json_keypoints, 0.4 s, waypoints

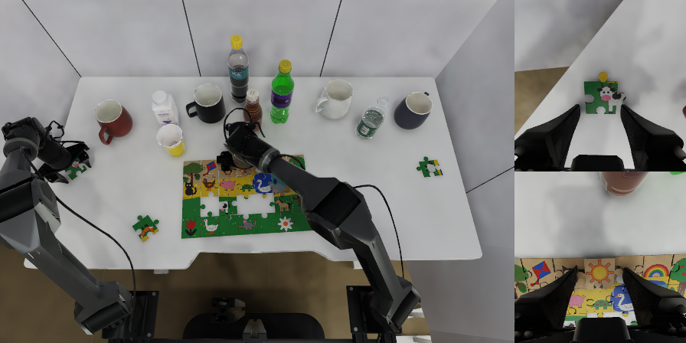R 380 19 18, 20 0 -98, 4 -100 1, 77. L 367 505 13, -1 0 -100, 66 -75 -1, 66. Camera 0 -8 850, 39 -1 -92, -1 -100 0
{"right": {"points": [356.6, 18.7, 135.3, 378.3, 67.2, 17.3, 382.3, -29.4, 17.9]}, "left": {"points": [367.7, 504.9, 132.6, 395.7, 473.2, 12.4, 338.4, 537.5, 12.9]}}

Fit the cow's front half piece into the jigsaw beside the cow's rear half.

{"right": {"points": [356.6, 18.7, 135.2, 378.4, 64.5, 17.2, 382.1, -26.8, 17.9]}, "left": {"points": [367.5, 505.0, 141.7, 388.6, 482.4, 21.6, 346.7, 528.9, 21.8]}}
